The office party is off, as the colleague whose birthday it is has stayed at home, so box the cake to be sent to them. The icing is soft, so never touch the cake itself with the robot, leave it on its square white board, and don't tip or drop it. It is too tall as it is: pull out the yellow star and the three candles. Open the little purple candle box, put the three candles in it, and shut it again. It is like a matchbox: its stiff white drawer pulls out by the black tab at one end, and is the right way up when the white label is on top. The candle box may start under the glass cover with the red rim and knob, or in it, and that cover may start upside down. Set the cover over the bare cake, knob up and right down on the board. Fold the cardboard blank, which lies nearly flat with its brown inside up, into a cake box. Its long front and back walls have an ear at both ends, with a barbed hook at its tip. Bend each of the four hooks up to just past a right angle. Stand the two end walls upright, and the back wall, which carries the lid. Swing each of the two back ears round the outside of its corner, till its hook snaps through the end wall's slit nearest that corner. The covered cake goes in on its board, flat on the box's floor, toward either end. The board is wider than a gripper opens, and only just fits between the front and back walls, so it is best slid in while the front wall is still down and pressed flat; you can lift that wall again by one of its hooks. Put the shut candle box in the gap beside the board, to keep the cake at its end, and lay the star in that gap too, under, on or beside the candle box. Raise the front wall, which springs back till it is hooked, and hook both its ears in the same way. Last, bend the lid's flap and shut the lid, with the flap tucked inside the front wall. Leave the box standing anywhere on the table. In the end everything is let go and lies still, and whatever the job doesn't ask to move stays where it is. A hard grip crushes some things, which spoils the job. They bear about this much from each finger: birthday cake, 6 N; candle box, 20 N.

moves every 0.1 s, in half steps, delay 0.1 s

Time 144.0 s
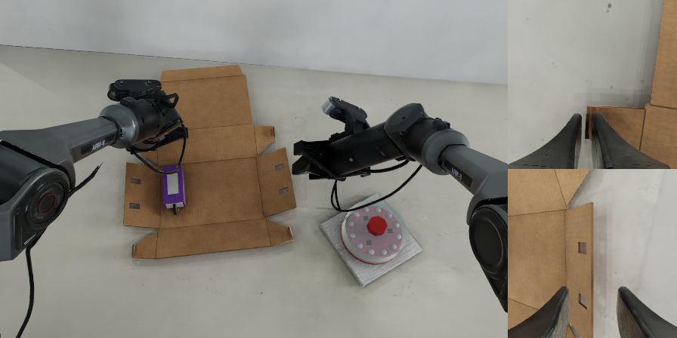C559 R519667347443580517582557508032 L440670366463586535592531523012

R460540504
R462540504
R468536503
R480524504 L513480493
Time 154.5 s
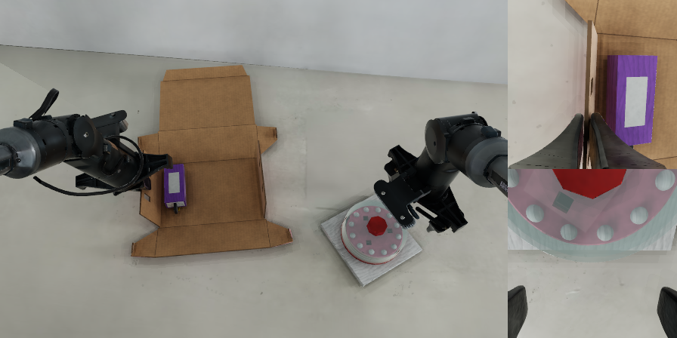C559 R570670333510599507451499587091 L450665340521596520597476509004

R499538490 L504496502496500524497
R499536490 L504496502496500522497
R497534488 L504498502496500522497
R497530488 L502498502498498518497
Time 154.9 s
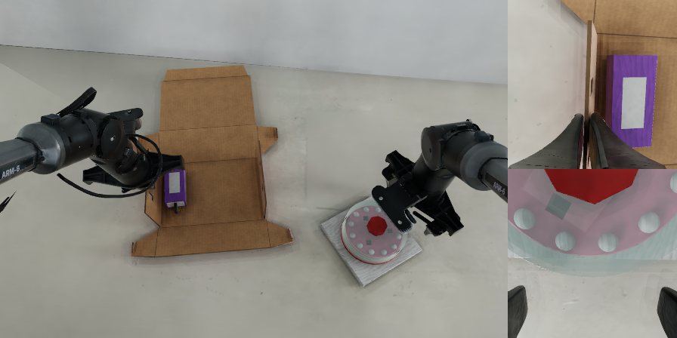C559 R570674333510599507451499587091 L451665341509598519599489509004

R497526488 L504498502496498524497
R497520488 L506498499495498531497
R497518488 L506500501495498531497
R497516488 L500500500498498520498
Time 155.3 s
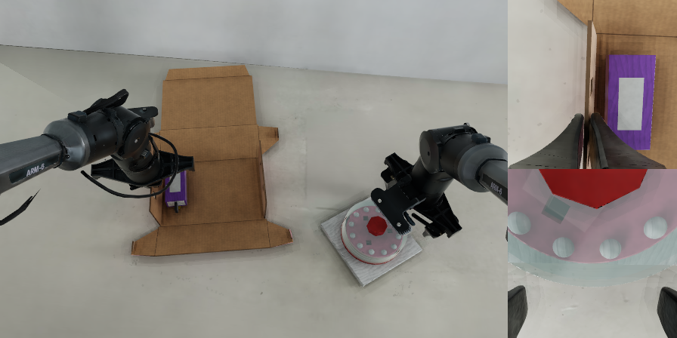C559 R570676333510599507450499587091 L453665341497598518600501508004

R497516488 L496500498499498510498
R497516488 L494500499499498506498
R497512490 L494500499
R497508494 L494500499
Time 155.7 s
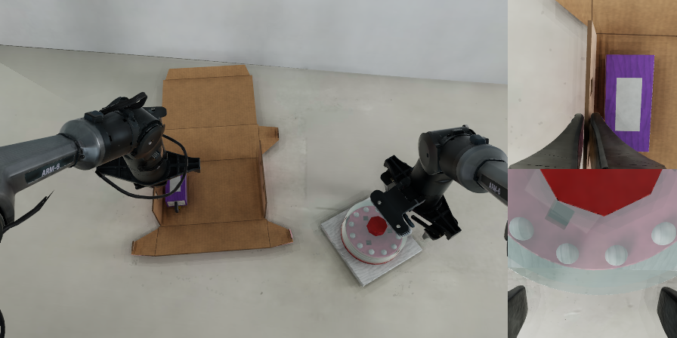C559 R570677332510599506451500587091 L454665341492598518600506508004

R498502498 L494500499
L494500499
L494500499
L496500500
